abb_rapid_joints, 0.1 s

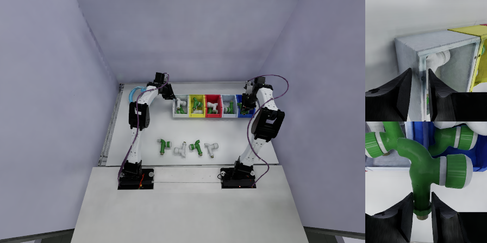R joints -15 112 98 -58 -9 -10, 402 -392 125, 32 7 -95, -4 -99 -9, 23. L joints -14 140 125 -38 23 -27, 550 93 80, 45 -50 -74, -3 -84 54, 22. Camera -197 32 965, 52 -1 -86, -1 -100 0
T_ROB_R: MoveAbsJ [-15.4,112.1,97.5,-58.3,-8.9,-10.3], vmax, fine, tool0;
T_ROB_R: g_MoveTo 23.1;
T_ROB_L: MoveAbsJ [-13.6,140.5,124.6,-37.6,22.6,-27.0], vmax, fine, tool0;
T_ROB_L: g_MoveTo 21.6;

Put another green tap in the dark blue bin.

T_ROB_R: MoveAbsJ [-17.0,122.1,115.4,-68.1,-12.6,-13.4], vmax, fine, tool0;
T_ROB_R: g_MoveTo 9.4;
T_ROB_L: MoveAbsJ [-13.4,140.6,124.6,-37.5,22.4,-27.0], vmax, fine, tool0;
T_ROB_L: g_MoveTo 2.4;
